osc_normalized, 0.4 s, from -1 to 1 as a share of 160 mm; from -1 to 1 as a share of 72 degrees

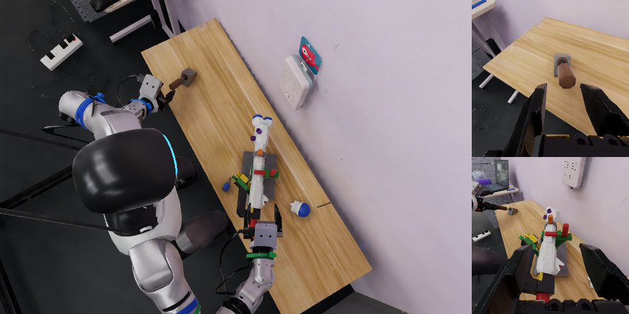R 247 -75 194, 33 91 -24, 94 -34 1, 60. L 91 383 81, 64 58 -50, 67 -75 -1, 42. Camera 148 -161 1067, 8 26 -96, 95 -30 0

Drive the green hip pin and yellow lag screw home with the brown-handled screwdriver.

[-0.002, -0.001, 0.000, 0.000, 0.000, 0.000, -0.50, 0.054, 0.030, -0.029, -0.005, 0.002, 0.002, -0.05]
